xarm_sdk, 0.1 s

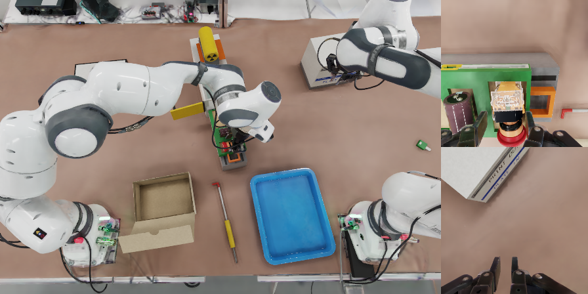R 468 -392 254, 0 0 -100, -61 -79 0, 15. L 282 -10 112, -6 30 -95, -98 -21 0, 48. Camera -86 18 1053, 35 1 -94, -1 -100 -1
right.set_servo_cartesian([467.7, -392.1, 254.2, -179.8, 0.1, -37.9])
right.set_gripper_position(152)
left.set_servo_cartesian([281.7, -9.6, 111.6, -179.7, 17.7, -77.8])
left.set_gripper_position(484)

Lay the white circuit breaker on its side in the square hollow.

right.set_servo_cartesian([467.7, -392.3, 254.3, -179.8, 0.0, -37.9])
right.set_gripper_position(149)
left.set_servo_cartesian([281.3, -10.8, 116.3, -180.0, 17.7, -77.8])
left.set_gripper_position(483)
